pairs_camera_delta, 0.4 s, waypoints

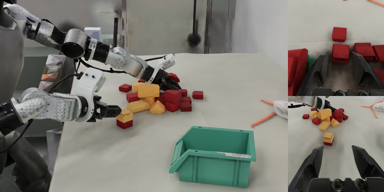R -86 31 995, 53 5 84, 81 24 -53, 51. L 113 -15 1294, 86 48 19, -2 39 -92, 41. Camera 516, 0 -92 -39

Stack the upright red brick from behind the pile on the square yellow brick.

R: rotation rx=-0.1 ry=+0.0 rz=+0.0 grip=+1 | L: position x=+0 y=+1 z=-1 rotation rx=-0.1 ry=+0.2 rz=+0.0 grip=-6
